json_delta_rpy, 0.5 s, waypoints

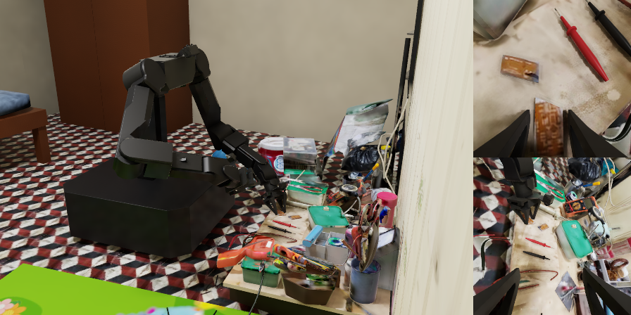R 524 -166 221, 40 77 -49, 82 -7 56, 69. L 581 64 13, 50 -41 -76, -64 -77 0, 40. Base. Camera 1009 -1581 878, -34 88 -34, 93 36 0

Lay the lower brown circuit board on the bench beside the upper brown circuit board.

{"right": {"position": {"x": 0.2, "y": 0.6, "z": -0.2}, "rotation": {"roll": 0.6, "pitch": -0.1, "yaw": 0.0}, "grip": 0.70}, "left": {"position": {"x": -2.3, "y": 7.7, "z": 11.8}, "rotation": {"roll": 1.6, "pitch": 1.2, "yaw": 0.0}, "grip": 0.42}, "base": {"forward": 0.0, "left": 0.0, "turn_left": 0.1}}
